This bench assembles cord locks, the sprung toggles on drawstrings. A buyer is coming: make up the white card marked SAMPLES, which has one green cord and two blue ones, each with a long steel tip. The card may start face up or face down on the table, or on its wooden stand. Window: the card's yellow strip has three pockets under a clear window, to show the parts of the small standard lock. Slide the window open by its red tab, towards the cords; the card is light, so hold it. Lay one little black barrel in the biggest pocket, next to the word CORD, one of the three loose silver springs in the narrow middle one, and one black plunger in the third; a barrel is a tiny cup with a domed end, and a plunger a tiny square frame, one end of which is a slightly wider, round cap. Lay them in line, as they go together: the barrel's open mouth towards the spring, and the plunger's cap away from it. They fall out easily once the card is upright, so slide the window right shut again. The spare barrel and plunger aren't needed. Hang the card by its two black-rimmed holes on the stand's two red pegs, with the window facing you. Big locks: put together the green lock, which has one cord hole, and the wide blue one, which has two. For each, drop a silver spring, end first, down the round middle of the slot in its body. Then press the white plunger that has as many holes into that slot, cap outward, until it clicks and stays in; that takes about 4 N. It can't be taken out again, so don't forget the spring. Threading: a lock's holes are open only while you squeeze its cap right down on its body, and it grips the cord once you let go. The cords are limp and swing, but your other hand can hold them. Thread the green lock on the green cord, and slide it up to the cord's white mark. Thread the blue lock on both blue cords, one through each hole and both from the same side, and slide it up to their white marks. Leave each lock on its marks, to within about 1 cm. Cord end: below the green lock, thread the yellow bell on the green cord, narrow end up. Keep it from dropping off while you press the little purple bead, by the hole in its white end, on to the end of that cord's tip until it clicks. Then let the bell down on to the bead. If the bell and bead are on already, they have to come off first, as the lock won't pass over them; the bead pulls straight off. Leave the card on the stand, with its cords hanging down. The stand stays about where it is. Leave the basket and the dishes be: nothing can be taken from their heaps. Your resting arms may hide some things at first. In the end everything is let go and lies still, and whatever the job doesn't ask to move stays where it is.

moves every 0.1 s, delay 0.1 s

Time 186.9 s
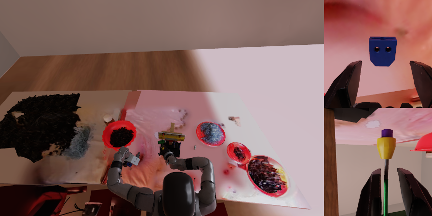C549 R507743373457538582411497454021e566704326 L452761347498600501458500409057e450705304

R502497503
R502497503
R502497503
R502497503
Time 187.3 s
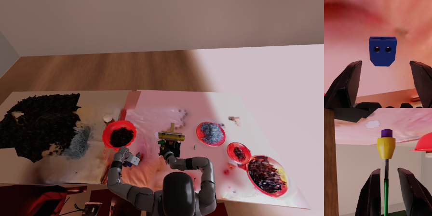C549 R507743373457538582411497454021e566704326 L452761347498600501458500409057e450705304

R502497503
R505494498
R508492492
R516491481498502501500
R524491473495503503500
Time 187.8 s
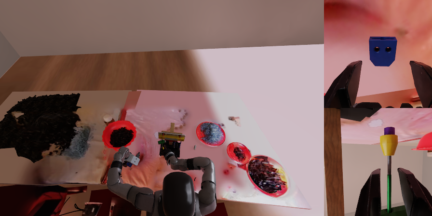C549 R511741371458538582410497456021e571702325 L452761347498600501458500409057e450705304

R540496470488507506500
R552502470482510508500
R559508474476513508500
R559511479474515507500
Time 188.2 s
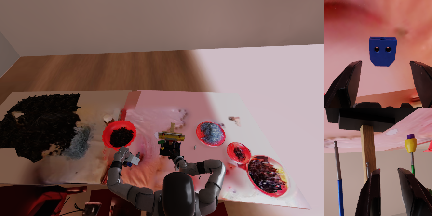C549 R531742363467550580406485470021e584698319 L452761347498600501458500409057e450705304

R558515490474518504500
R558520499473521500500
R555524514475524497500
R554525526478527494500e494498506
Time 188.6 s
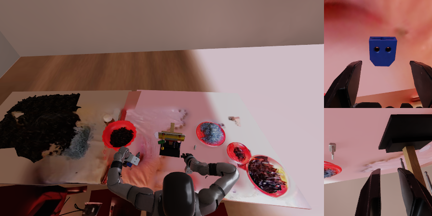C549 R552748362485572567402480500021e592692314 L452761347498600501458500409057e450705304

R550526536481528492500e482507517
R545524542484528491500
R535518537489524493500
R530510531493520494500
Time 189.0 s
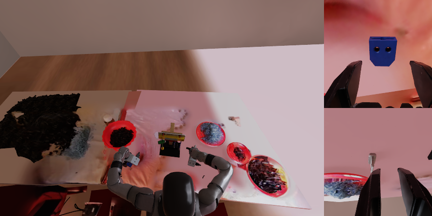C549 R566757375511585552405493532021e586694319 L452761347498600501458500409057e450705304

R521503517497512496500
R510500508499506498500
R507497503500503500500
R503497502
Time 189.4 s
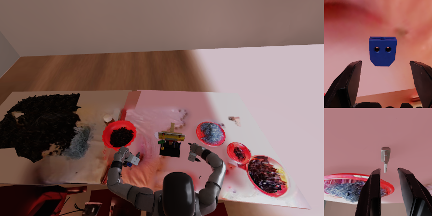C549 R570759379519586548409497541021e580696323 L452761347498600501458500409057e450705304

R502498501
R502497502
R501497502
R502497502
R501497502
R501497502
R502497502
R501497502
R501497502
R503503506
R504509510
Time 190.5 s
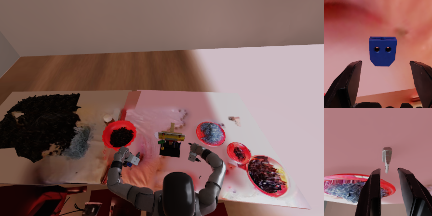C549 R570760379518586548409497540021e579697323 L452761347498600501458500409057e450705304

R507515512
R511517512
R511512510
R512506508
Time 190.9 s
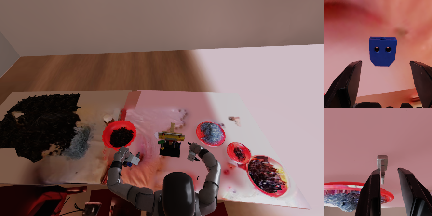C549 R570766383517586547409496541021e575701324 L452761347498600501458500409057e450705304

R510501505
R507500502
R506499501
R504499501
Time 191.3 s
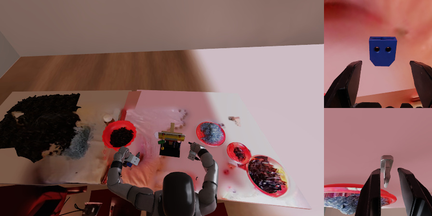C549 R571766384518586548409496541021e572702325 L452761347498600501458500409057e450705304

R505499501
R505499501
R504499501
R504499500
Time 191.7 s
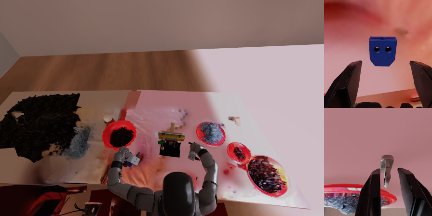C549 R571766384518586548409496541021e572702325 L452761347498600501458500409057e450705304

R504499500
R504499501
R506498502
R506498502
R505499501
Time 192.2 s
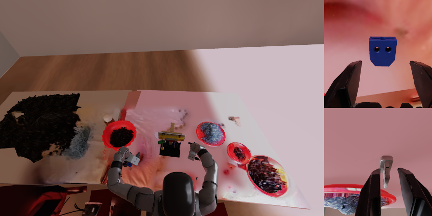C549 R571767384517586548409496541021e572702325 L452761347498600501458500409057e450705304

R505498501
R504499500
R504499500
R505498501
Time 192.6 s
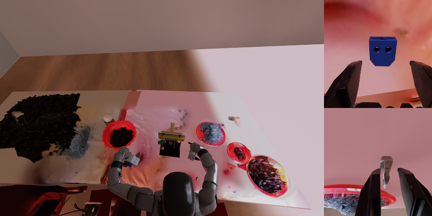C549 R571767383517586547409496541021e572702325 L452761347498600501458500409057e450705304

R506498502
R506498502
R506498501501501498479
R505498501500500498479
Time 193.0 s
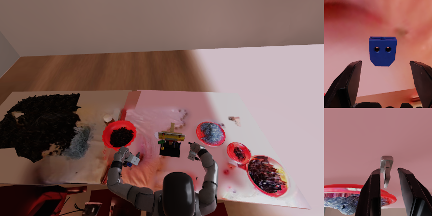C549 R571767384517586548409496541009e572702325 L452761347498600501458500409057e450705304

R504498501500500499492
R505498501
R504498501
R504498501
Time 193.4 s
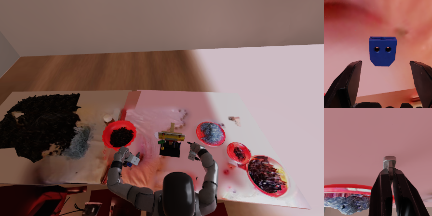C549 R571767384517586548409496541004e573702325 L452761347498600501458500409057e450705304

R504498501
R504498501
R504498501
R504498501
R504493501
R502487501
R497478489500498502497
R493473477499497505497
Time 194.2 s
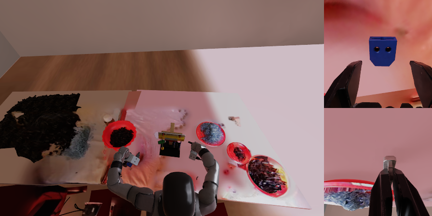C549 R574763383520586547409498541004e577699323 L452761347498600501458500409057e450705304

R482479458497494509497
R472487445495492512497
R465492442496493511497
R459495443496494509497
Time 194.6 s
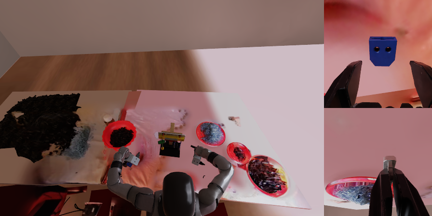C549 R572757366511589543407493537004e588693318 L452761347498600501458500409057e450705304

R444501466500498503497
R441505487504504496497
R445512507507506493497
R465514517508510492497
